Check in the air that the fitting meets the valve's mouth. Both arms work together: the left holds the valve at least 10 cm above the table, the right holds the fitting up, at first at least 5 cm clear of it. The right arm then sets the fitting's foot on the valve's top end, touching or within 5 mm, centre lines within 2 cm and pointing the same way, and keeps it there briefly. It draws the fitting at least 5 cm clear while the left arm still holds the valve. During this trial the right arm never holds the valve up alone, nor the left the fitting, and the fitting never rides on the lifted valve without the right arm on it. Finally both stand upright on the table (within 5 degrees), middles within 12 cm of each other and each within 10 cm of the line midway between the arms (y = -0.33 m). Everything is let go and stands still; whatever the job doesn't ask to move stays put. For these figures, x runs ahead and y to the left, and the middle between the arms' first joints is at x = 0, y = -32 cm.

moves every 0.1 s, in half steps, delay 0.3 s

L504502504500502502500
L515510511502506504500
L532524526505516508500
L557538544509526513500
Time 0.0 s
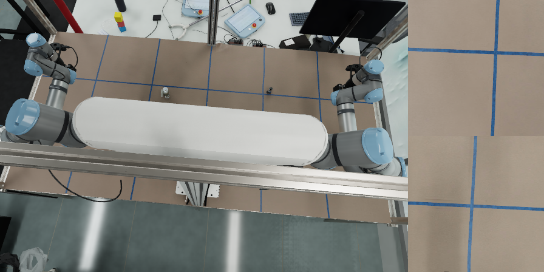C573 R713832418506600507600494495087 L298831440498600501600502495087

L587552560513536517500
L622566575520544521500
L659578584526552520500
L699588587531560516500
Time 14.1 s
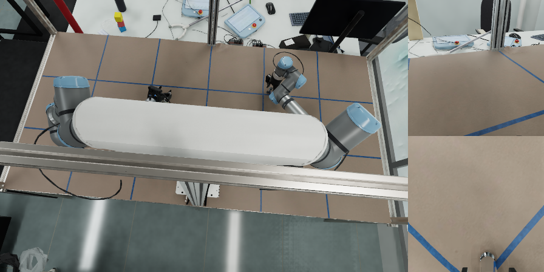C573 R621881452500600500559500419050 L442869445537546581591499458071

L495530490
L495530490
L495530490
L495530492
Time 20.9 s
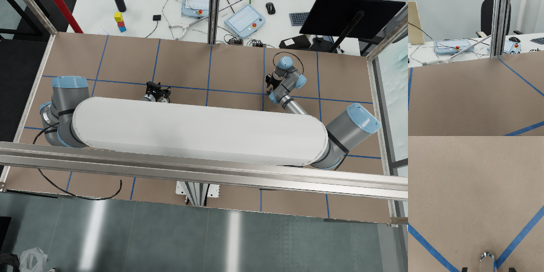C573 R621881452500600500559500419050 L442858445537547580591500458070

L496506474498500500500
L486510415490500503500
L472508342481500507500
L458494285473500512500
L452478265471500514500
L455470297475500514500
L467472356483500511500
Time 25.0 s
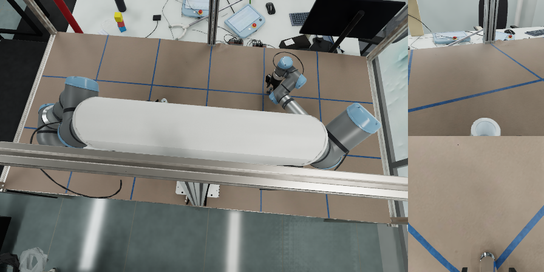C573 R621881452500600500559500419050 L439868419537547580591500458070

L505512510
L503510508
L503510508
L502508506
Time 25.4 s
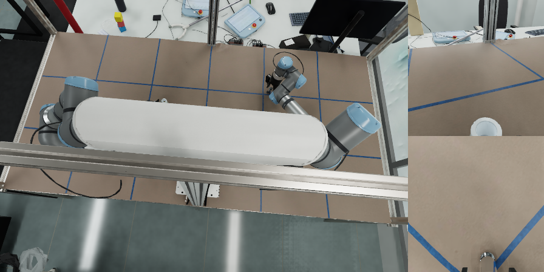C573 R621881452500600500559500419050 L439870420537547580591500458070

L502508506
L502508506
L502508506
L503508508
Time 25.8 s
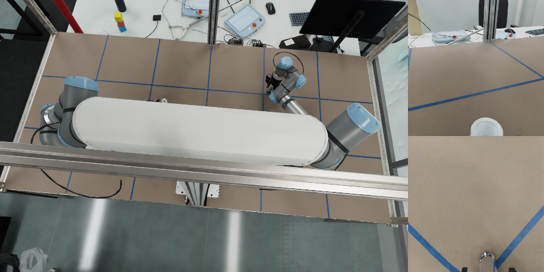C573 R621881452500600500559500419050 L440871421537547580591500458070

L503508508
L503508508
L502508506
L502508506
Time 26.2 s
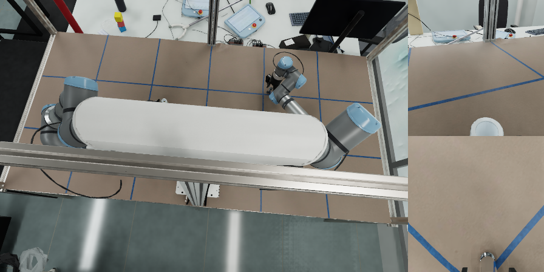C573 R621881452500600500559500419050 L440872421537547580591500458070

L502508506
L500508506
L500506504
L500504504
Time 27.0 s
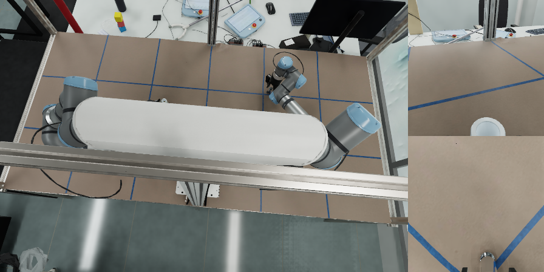C573 R621881452500600500559500419050 L440873422537547580591500458070

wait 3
R500500500500500500460 L500500498500500500460
R500500500500500500460 L500500498500500500460
R500500500500500500460 L500500498500500500460
hold
R500500500500500500460 L500500498500500500460
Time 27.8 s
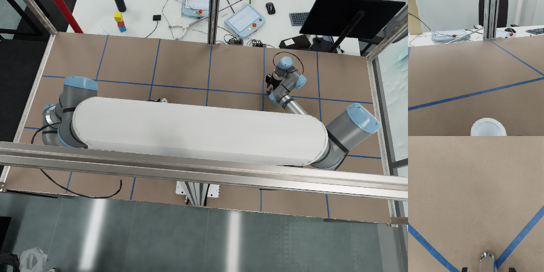C573 R621881452500600500559500419050 L440873423537547580591500458070

R500500500500500500473 L500500500500500500460
R500500500500500500473 L500500500500500500460
R500500500500500500473 L500500500500500500460
L500500500500500500460
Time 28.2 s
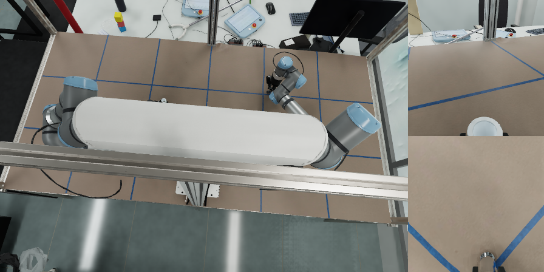C573 R621881452500600500559500419026 L441873423537547580591500458042

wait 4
R500490500 L500490500
R500480500 L500480500
R500470500 L500470500
R502462500 L500462500
R502460500 L500458502
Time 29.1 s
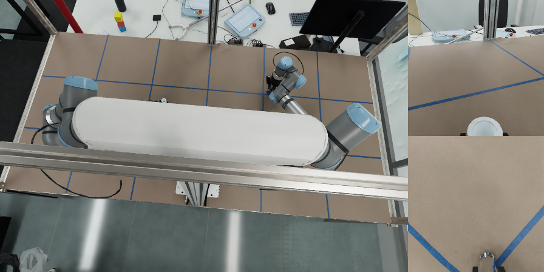C573 R621881452500600500559500419026 L440873423537547580591500458041

R502458500 L500456502
R502468500 L500466502
R502476500 L500476502
R502486500 L500484502
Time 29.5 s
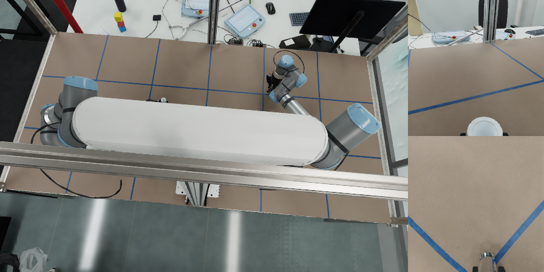C573 R620877452500600500559500419026 L440869422537547580591500458041

R504492500 L500490502
R504496500 L500494502
R504498500
hold
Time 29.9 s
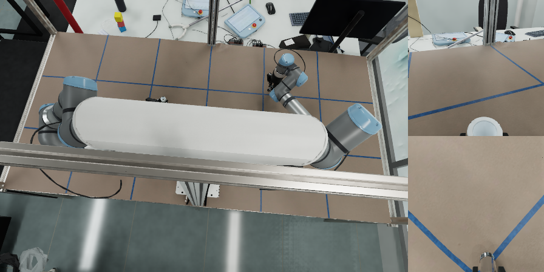C573 R620874452500600500559500419026 L440866422537547580591500458041

hold
hold
hold
hold
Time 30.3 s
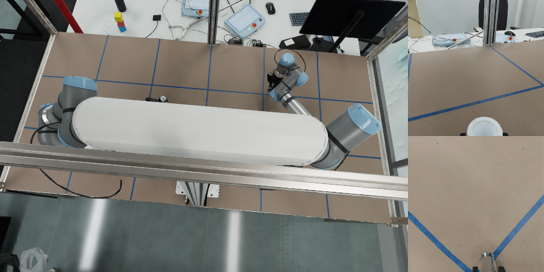C573 R621874452500600500559500419026 L441865423537547580591500458041

hold
L518502503
L565496513
L634484528500500502490
L706466545
L765438558500500506490
L720444548
L736420550
L734402551
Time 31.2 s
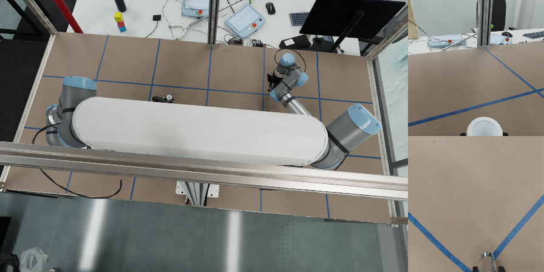C573 R621873452500600500559500419026 L454864425537547580591500458041

L681418539
L671410537
L632424528500500502490
L592444519
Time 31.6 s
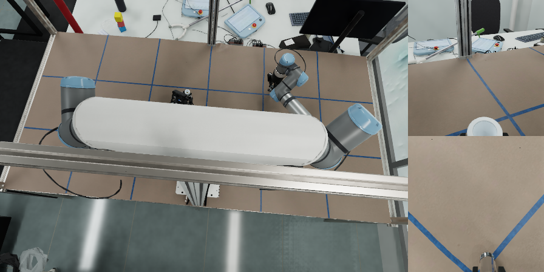C573 R621873452500600500559500419026 L483855431536548580591502458041

L557464512
L531480506
L514490503
L506496502
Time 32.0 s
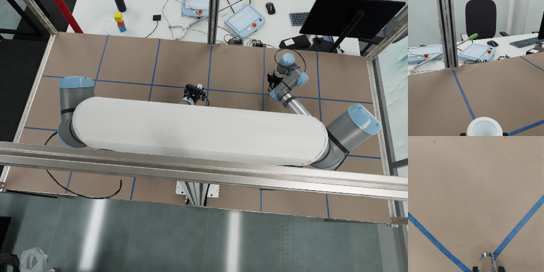C573 R621873452500600500559500419026 L500846435536548580591502458041

L502498502
hold
R478492506500498500490
R419476516500494500490
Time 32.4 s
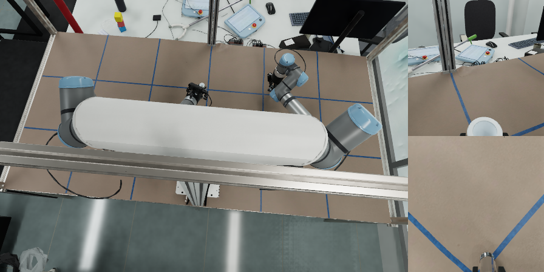C573 R621874452500600500559500419026 L503845435535548580591503458041

R332446529498488502490
R232410532498482504490
R261418526498484504490
R194386515496480504490
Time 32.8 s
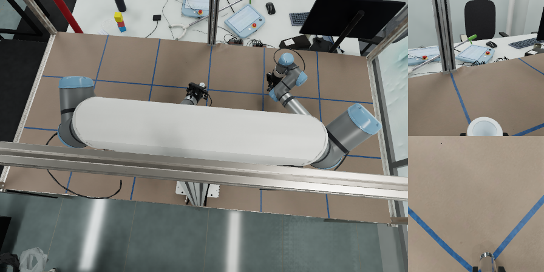C573 R620873452500600500559500419026 L503845436535548580591503458041

R268410505498484504490
R204372484496480504490
R272398483498484504490
R210356456496480504490
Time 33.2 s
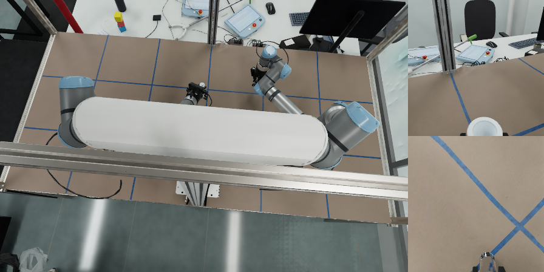C573 R588863456498600499565500424026 L503845436535548580591503458041

R278384460498484504490
R228346432496480504490
R295378443498484504490
R263346415496482504490
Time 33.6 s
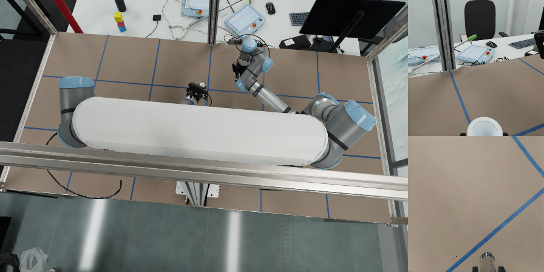C573 R556849454497600497570500429026 L503845436535548580591503458041

R322382433498486504490
R309360414496484504490
R319358407496484506490
R347374415498486504490
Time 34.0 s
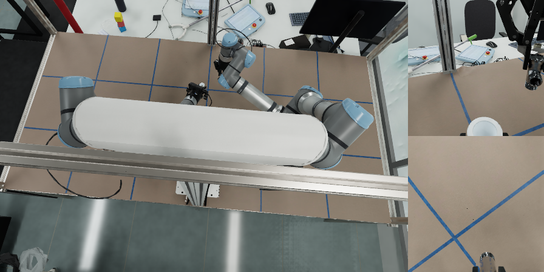C573 R532835448496600496574500433026 L503845436535548580591503458041

R391406436498490504490
R433440459500494502490
R466468478
R483484489
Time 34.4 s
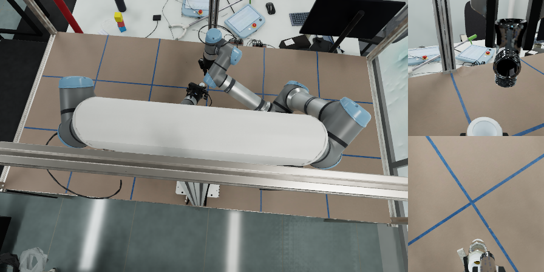C573 R507818437494600494579501438026 L503845436535548580591503458041

R492492495
R496494496
R498496498
hold
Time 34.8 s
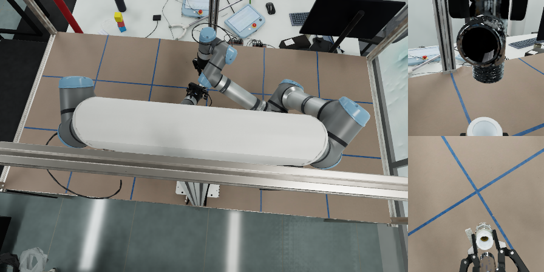C573 R501812433493600494580502440026 L503845436535548580591503458041

hold
hold
hold
hold
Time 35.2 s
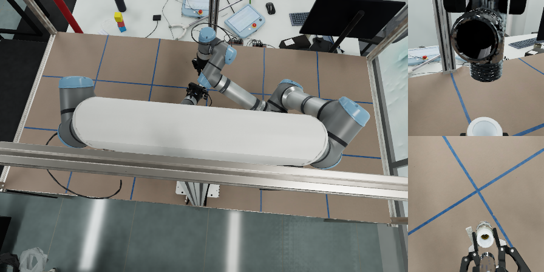C573 R501812433493600494580502440026 L503845436535548580591503458041

R502510502
R502520504
R504528506
R506536506
R506540506
R504540504
R504534504
R504532502
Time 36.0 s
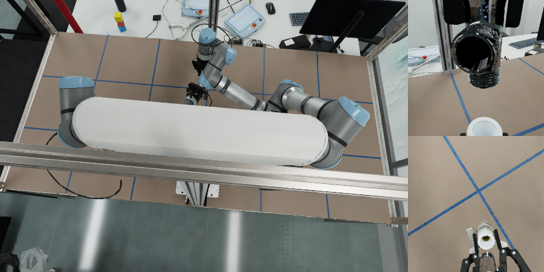C573 R500813433493600494580502440026 L503845436535548580591503458041

R504532502
R504530502
R504530502
R504528502
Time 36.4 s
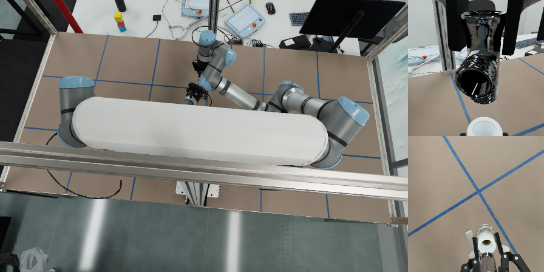C573 R501817434493600494580502440026 L503845436535548580591503458041

R504526502
R504524502
R502522500
R502522500
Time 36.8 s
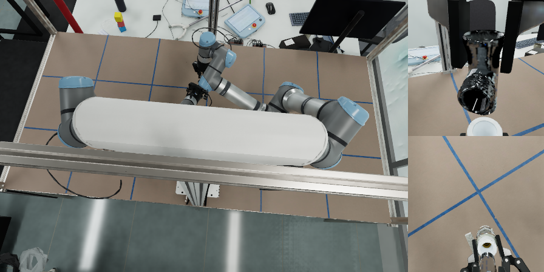C573 R501820434493600494580502440026 L503845436535548580591503458041

R502520500
R504520500
R504518500
R504516500
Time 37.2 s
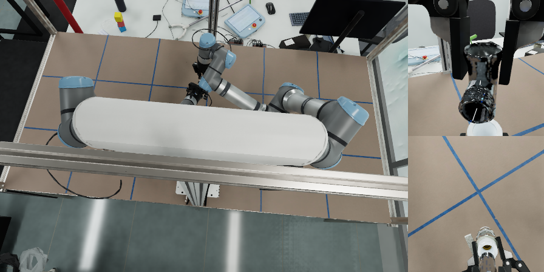C573 R501822434493600494580502440026 L503845436535548580591503458041

R504514500
R504514500
R502514500
R502514502
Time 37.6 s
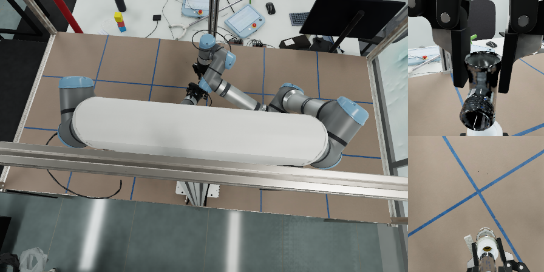C573 R501824434493600494580502440026 L503845436535548580591503458041

R502514502
R504514502
R504514500
R504514500
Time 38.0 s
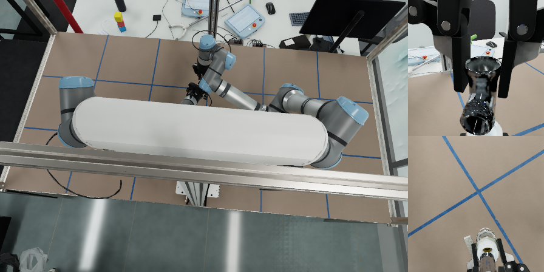C573 R501825434493600494580502440026 L503845436535548580591503458041

R504514500
R502514500
R502512500
R502510500
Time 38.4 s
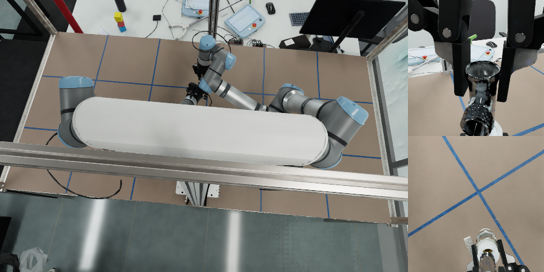C573 R501826434493600494580502440026 L503845436535548580591503458041

R504508500
R504508500
R504506500
R502504500
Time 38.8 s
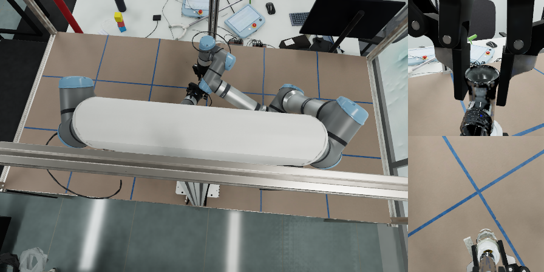C573 R501827434493600494580502440026 L503845436535548580591503458041

hold
hold
hold
hold
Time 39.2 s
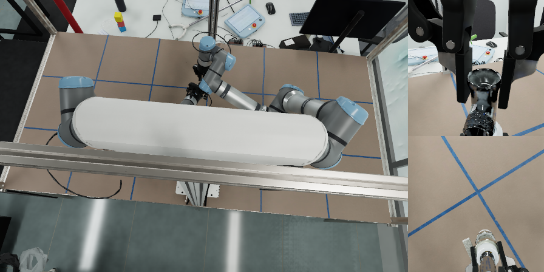C573 R501827434493600494580502440026 L503845436535548580591503458041

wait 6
R500488500
R500478500
R500468502
R502458504
R506456506
R508456505
R513456507
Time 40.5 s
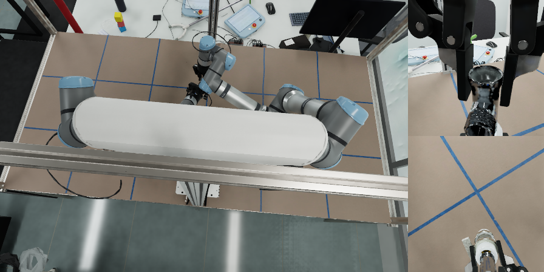C573 R501826434494600494580501440026 L503845436535548580591503458041

R517458509
R519458509
R521460510
R523460510
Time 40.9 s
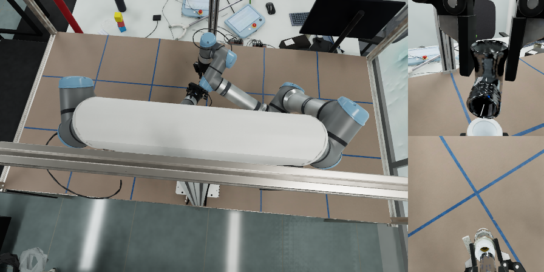C573 R502821434494600494580501440026 L503845436535548580591503458041

R523460510
R525460510
R525460510
R519470509
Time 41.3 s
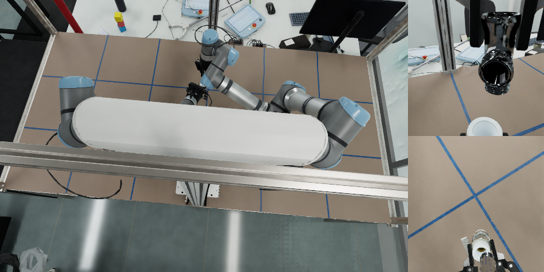C573 R505817435494600494580501440026 L503845436535548580591503458041

R513478507
R506486506
R502490504
R500492502
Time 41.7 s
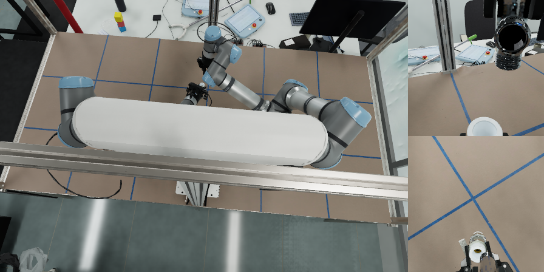C573 R508813436494600494580501440026 L503845436535548580591503458041

R500494502
hold
hold
hold
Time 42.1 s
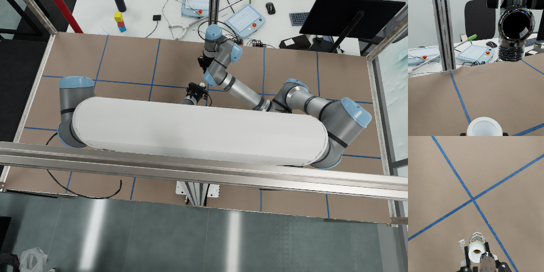C573 R508812437493600494580502440026 L503845436535548580591503458041

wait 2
L504534502
L506606502
L504676502
L498694500
L496656498
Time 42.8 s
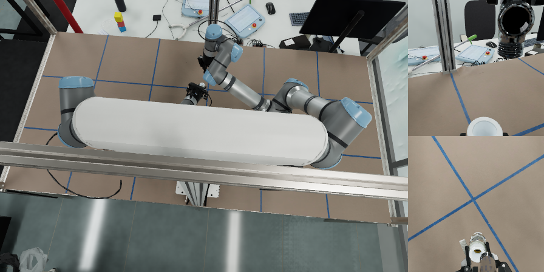C573 R508811437493600494580502440026 L503845436535548580591503458041

L494604498
L496558498
L498530498
L498516498
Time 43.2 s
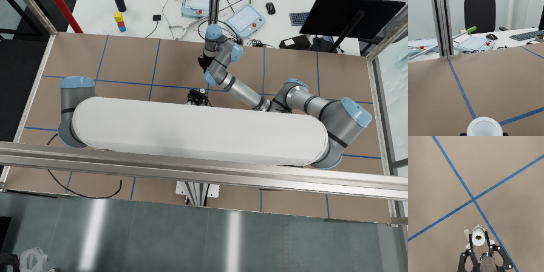C573 R508811437493600494580502440026 L503865436535548580591503458041

L500508500
L500502500
hold
L500494500
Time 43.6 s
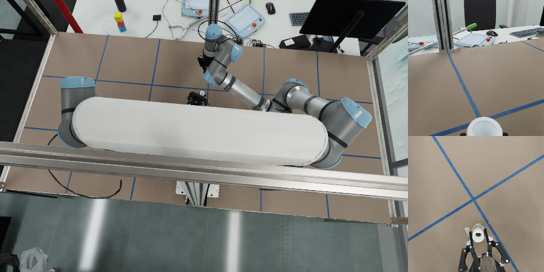C573 R508811437493600494580502440026 L503870436535548580591503458041

L500494500
L500494500
L500494500
L500496500
hold
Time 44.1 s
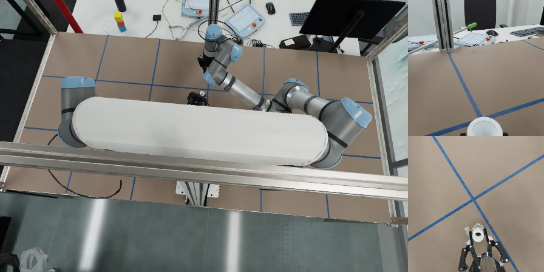C573 R508811437493600494580502440026 L503871436535548580591503458041

hold
R500518504
R505566514
R512634527500500496490
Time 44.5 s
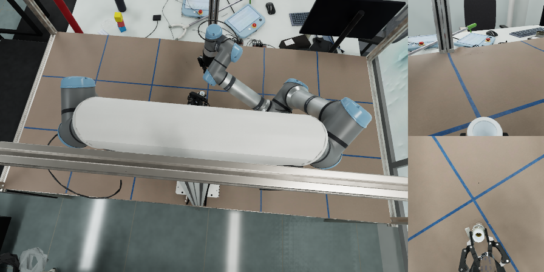C573 R508811437493600494580502440026 L503870436535548580591503458041

R523710536
R539776535501500492490
R536732527502500494490
R551756516502500494490
R562758503502500494490
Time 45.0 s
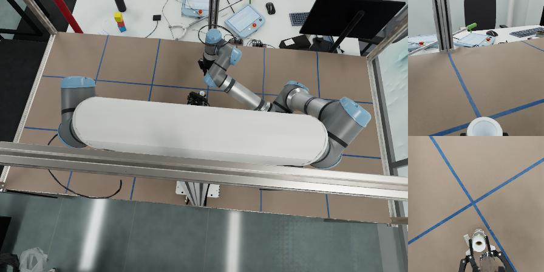C573 R509825440494600494580501440026 L503870436535548580591503458041

R552704500
R556694492
R547652490502500496490
R535606491
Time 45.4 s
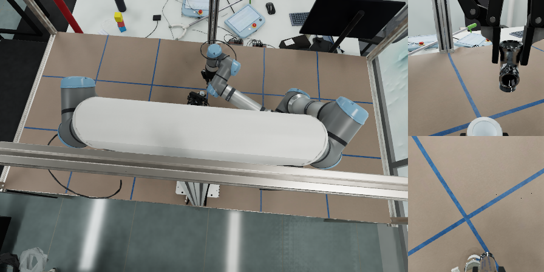C573 R514852442497600494580499440026 L503870436535548580591503458041

R524568494
R514536495
R506518498
R502508498
